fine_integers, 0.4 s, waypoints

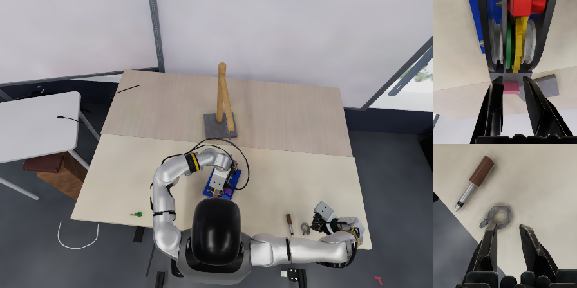R 135 -380 49, 18 37 -91, 72 -68 -14, 24. L 314 -22 135, 33 -11 -94, 31 95 0, 21. Camera -91 8 1041, 49 1 -87, 7 -100 2
13528,-37956,4871,-26137,-10744,-4521,2441,31441,-2177,13476,4328,27622,-773,2096

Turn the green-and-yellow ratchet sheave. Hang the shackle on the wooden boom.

13727,-37243,1807,-26194,-10696,-4492,2374,31182,-2071,12120,4293,27641,-861,2200
